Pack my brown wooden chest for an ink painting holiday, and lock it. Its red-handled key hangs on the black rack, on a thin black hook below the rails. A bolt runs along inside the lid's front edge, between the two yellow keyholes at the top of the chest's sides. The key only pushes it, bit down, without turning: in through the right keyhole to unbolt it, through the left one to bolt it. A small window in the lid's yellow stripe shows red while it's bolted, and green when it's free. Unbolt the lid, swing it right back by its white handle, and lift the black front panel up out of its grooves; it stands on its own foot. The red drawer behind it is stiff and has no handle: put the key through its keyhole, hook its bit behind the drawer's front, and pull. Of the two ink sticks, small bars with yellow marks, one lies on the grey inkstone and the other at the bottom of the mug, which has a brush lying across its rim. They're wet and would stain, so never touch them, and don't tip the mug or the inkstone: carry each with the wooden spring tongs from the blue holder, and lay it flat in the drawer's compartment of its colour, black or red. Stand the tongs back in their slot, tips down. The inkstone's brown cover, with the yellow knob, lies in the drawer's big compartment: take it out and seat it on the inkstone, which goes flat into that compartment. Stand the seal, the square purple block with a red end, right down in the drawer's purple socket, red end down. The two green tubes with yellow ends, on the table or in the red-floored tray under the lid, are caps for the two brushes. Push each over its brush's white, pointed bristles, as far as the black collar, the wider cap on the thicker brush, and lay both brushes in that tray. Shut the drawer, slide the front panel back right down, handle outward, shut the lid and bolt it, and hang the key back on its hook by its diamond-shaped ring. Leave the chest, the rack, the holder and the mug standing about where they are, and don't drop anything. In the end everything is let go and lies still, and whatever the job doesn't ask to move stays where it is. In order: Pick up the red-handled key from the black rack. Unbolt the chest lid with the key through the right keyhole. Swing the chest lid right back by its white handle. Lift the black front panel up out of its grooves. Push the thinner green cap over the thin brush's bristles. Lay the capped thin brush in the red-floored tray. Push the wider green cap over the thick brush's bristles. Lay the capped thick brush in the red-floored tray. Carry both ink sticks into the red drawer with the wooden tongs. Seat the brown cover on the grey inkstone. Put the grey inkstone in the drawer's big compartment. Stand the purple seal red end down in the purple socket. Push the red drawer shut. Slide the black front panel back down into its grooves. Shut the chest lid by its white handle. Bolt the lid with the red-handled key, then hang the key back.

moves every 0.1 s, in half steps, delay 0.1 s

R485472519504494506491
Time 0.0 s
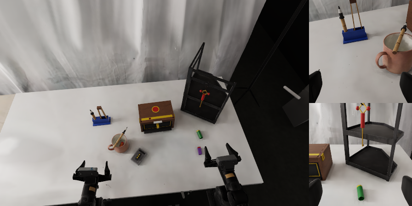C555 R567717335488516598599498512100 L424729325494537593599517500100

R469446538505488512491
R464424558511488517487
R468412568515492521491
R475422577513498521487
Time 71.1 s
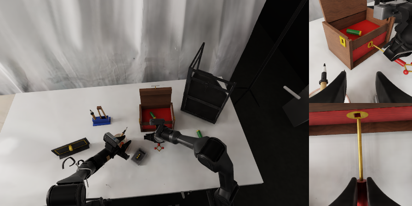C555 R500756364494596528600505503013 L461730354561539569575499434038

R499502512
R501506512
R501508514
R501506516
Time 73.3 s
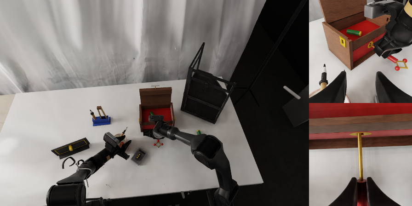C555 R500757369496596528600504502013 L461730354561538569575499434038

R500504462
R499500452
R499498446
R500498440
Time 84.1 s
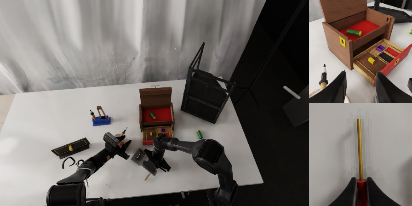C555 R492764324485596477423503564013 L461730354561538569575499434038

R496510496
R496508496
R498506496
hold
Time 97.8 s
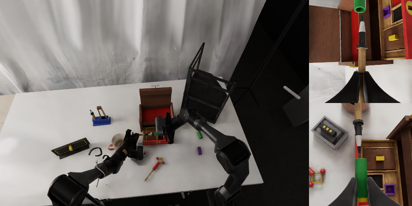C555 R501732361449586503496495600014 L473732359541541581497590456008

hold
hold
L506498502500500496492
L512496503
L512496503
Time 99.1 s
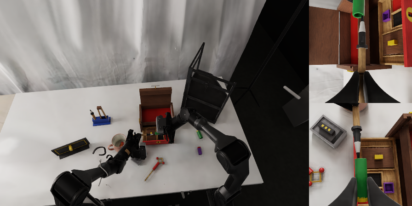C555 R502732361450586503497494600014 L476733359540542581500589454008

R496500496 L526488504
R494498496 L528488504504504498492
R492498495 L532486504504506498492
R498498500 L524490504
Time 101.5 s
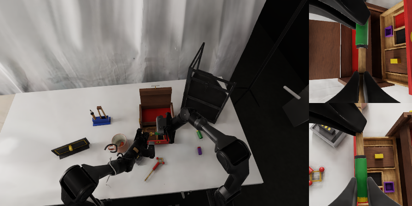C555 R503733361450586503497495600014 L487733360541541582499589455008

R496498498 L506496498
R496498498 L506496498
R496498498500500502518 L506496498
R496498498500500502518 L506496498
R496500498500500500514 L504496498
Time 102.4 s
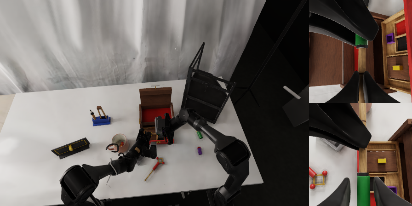C555 R501732360449586502495495600030 L489731360543540581499590456008

R522478503 L490506501
R536452504 L492504499
R552452509494514496500 L496502500
R559466512489524491500
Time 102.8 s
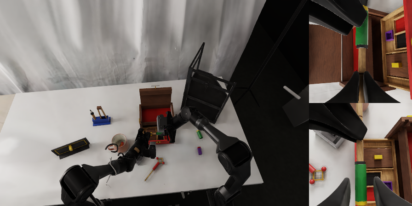C555 R505726361449586504497494600030 L488732360542540581499590456008

R561494518483534487500
R561510522481538485500
R561516524481542485500
R561518524481542485500
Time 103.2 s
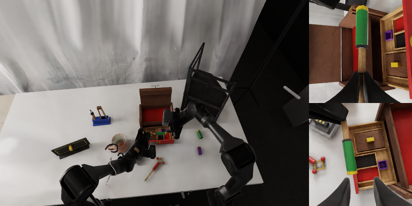C555 R515725365457590506517502599030 L488732360542541581499590456008

R559520522481542485500 L511480519492498497492
R557524522481542485500 L524460538484496495492
R541522515485530489500 L524456536486498495492
R541524513487528489505 L537456541485502489492
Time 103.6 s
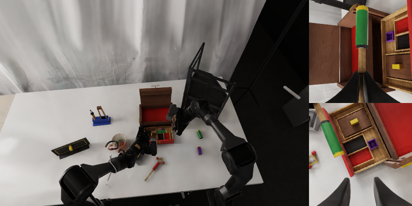C555 R523727368465593507539507592030 L490729364542546579502586449008

R543524513487530489505 L551464545481506487492
R541524513487528489500 L553470544481506487492
R545530513485532489500 L553484554477506490492
R549532511485534487500 L548494561470506492492
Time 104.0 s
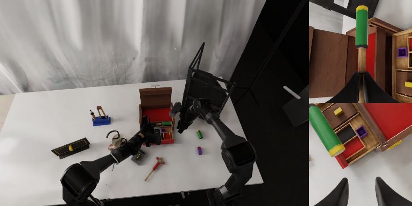C555 R529729370471595507552509585034 L498723371547550573508580440008

R542530509487530489500 L537498554474504494492
R546532509489532489500 L522504560472500496492
R552538509487534487500 L511510571470494500492
R544536507489528489500 L504512558476494502492
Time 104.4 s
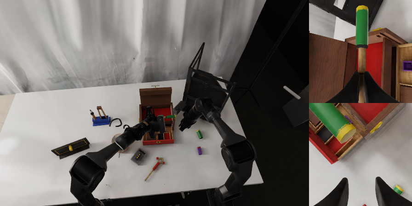C555 R536732372477597507567510574034 L503723382549560564511568428008

R546540503487530489500 L488520559476490504492
R550544503487532487500 L478526563474486506492
R544540503489530489500 L478522557478486507492
R546542503491530489505 L475536550480488507492
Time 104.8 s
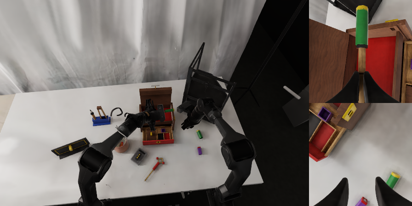C555 R542736373483598505577510563034 L501726390544568559514559421008

R548542503491530489505 L473552548482490507492
R546542503491530489500 L475558546482490505492
R550546501491532487500 L484540531488492503492
R550546501491532487500 L495518516496496502492
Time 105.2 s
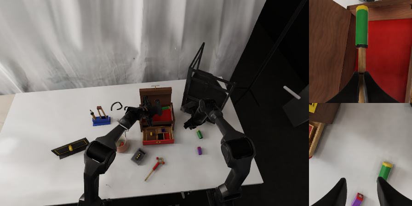C555 R550741374490599504588507548039 L495736398537577553518550415008

R548544499493530490500 L502500506
R534532498494520494500 L504496506
R528528498494516494500 L504496506
R526526498494514494500 L504496504
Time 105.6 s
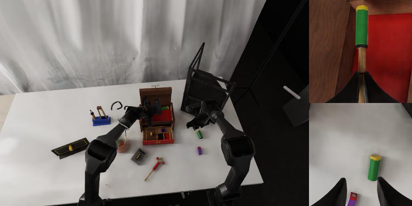C555 R556744374495600502593504536039 L495736398536577553519549415008

R526528496494516494500 L504496504
R524528496494514494500 L504498504
R522526495494514494500 L504498502
R520526497494512496500
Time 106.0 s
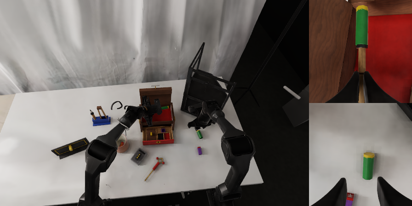C555 R559746374498600501596502529039 L495736399536576553519550415008

R522526495496512496500
R518524495496510496500
R514520495496506496500
R508516497
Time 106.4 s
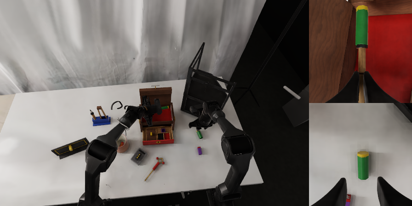C555 R561748374500600501597500524039 L495736399536577553519550415008

R506516496
R506516496
R506516496
R504512496
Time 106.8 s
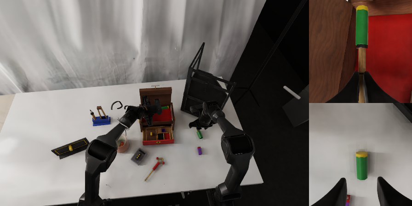C555 R561749373500600500597500524039 L495736399536577553519550415008

R504508498
hold
hold
hold
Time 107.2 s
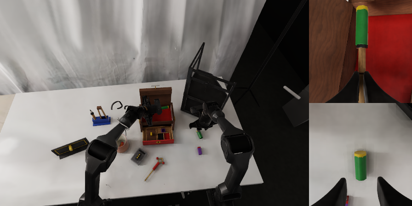C555 R562750373501600499597500523039 L495736399536576553519550416008

hold
L500520506
L501536510
L501544512
L502534506
L500530502
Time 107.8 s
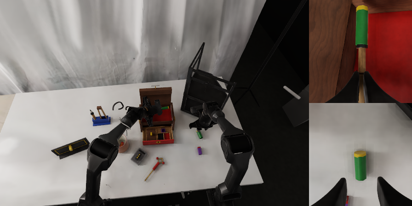C555 R562750373501600499597500523039 L496741401536576554518551416008

L500526502
L498526502498502500492
L498528502
L496526502
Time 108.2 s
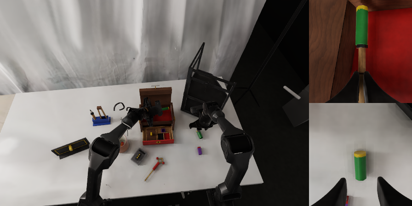C555 R562750373501600499597500523039 L497744402537576554518551416008

L494526502
L494524504
L494520502
L494514500
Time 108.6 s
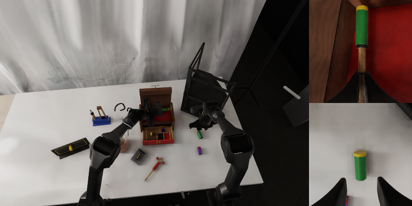C555 R562750373501600499597500523039 L497747402537576553518551416008

L492510497
L492508497
L492508497
L492508497
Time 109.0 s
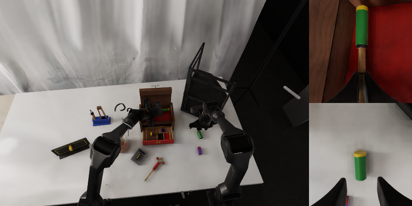C555 R562750373501600499597500523039 L497747402537576553518551416008

L494506498
L496504498
hold
hold
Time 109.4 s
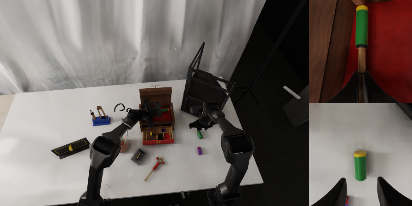C555 R562750373501600499597500523039 L496748402537576553518550415008

hold
hold
hold
L500498500500500498514
L500498500500500498511
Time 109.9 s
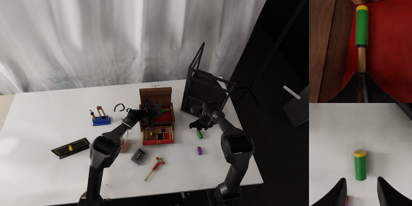C555 R562750373501600499597500523039 L496748402537576553518550415010

L500498500500500500508
hold
hold
hold
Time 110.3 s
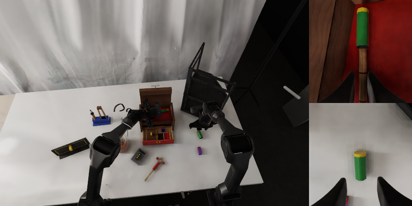C555 R562750373501600499597500523039 L496748402537576553518550415018

L489476483
L478454467
L467436458
L459428455500498500500
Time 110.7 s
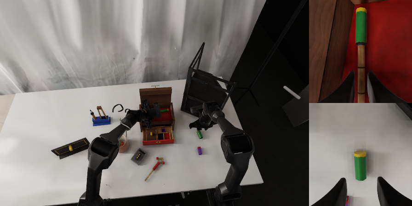C555 R562750373501600499597500523039 L493743399537576553518550415018

L444438464502492500500
L432448472504486502500
L423456477504484502500
L443468486504488500500
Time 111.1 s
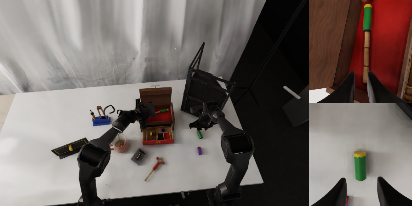C555 R562750373501600499597500523039 L483733394533575557523552418018

L443468484506486500500
L437468480508484501500
L425462477508482501500
L443468486508486501500
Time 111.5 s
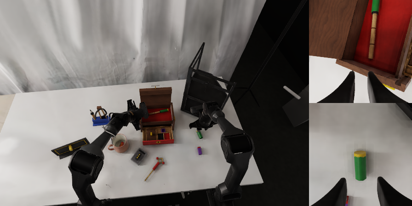C555 R562750373501600499597500523039 L473728390528574561529554421018

L441472490510484501505
L430476493512480501505
L416476493512476501500
L436480496510482501500
